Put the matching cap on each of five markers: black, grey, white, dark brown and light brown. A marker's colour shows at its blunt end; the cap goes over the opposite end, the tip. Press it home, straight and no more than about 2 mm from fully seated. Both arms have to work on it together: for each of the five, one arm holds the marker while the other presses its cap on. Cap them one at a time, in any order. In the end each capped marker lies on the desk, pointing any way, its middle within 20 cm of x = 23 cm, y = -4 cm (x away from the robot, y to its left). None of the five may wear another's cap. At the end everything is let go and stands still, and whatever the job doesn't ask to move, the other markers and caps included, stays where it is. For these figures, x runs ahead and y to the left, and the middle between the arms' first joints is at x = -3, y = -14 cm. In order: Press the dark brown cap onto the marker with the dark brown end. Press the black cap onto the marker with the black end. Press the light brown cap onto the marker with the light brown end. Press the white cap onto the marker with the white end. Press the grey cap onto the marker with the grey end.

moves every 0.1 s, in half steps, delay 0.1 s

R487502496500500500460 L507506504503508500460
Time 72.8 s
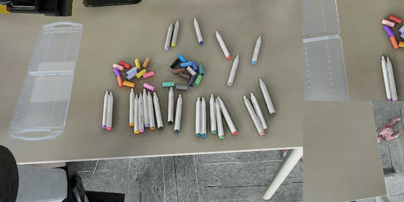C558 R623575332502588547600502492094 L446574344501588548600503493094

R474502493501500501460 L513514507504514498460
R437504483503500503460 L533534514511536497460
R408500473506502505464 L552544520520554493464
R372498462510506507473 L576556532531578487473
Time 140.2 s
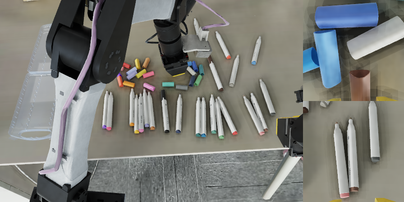C558 R567623313492566575599499511020 L512650368516599503517501402021

R494500500 L499504499
R496498502
R496498502
R496496502
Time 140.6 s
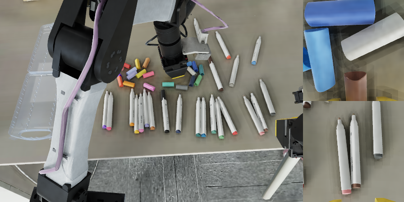C558 R567624313491567574599500512020 L512650368516599503517500402021

R496496502
R497496503
R497496503
R497494503
R497494503
R499496501
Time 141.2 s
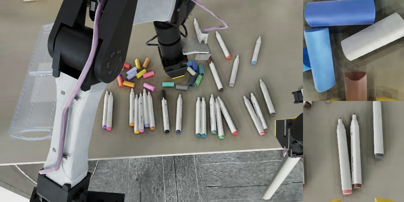C558 R566624313491567574599500512020 L512650368516599503517500402021

hold
hold
hold
R499504510501500501486 L500500500500500500478
R498510520501500501486 L500500500500500500478
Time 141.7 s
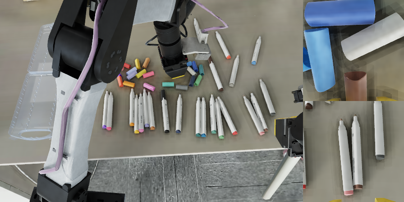C558 R566623313491567574599501512013 L512650369517599504517501402010

R494528548500498500494 L499498499500500500490
R490546570 L499494499500500500490
R486566598500494497500 L499476499500500500490
R475574613503490500500 L500456497
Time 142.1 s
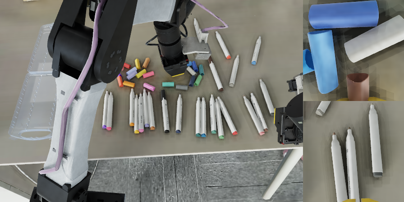C558 R567629324495568573600499507003 L512650369517599504517501402010

R468562612504486504500 L500424497
R463546602509484508500 L499390499
R461518575512484511500 L505374507507502498490
R461500557513488512500 L505372507511502497490
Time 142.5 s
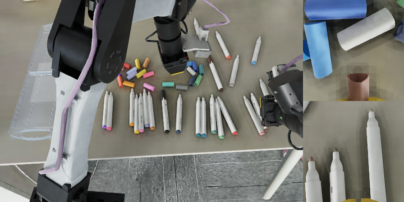C558 R567642339496570571600497508003 L512643368515599501517499402010

R470500527510490509500 L503400497517514499490
R482510505507492507500 L501426493526524502490
R490520491503494503500 L507444490541546502490
R496530480 L514454491557562500490
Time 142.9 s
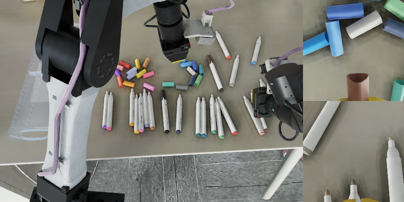C558 R563641343491566575599501511003 L512634366516599507509506401010

R499530477 L524450500573576491490
R499526480 L530442514584582482490
R501516487 L539434525589586471490
R502514489 L547428532590588464490
